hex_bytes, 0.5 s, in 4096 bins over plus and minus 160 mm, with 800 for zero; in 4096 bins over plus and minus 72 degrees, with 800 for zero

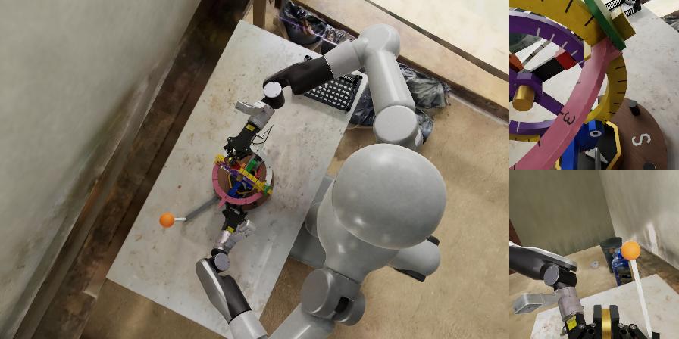R -78 1083 175, -56 -2 -83, -80 28 53, 8. L -63 1316 41, 27 55 79, 76 38 -52, 13. Camera 1434, 0 99 13, 100 0 0

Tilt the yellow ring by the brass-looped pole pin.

78FAAD7FC7FE7FFA43FFF800800800800800800FFF
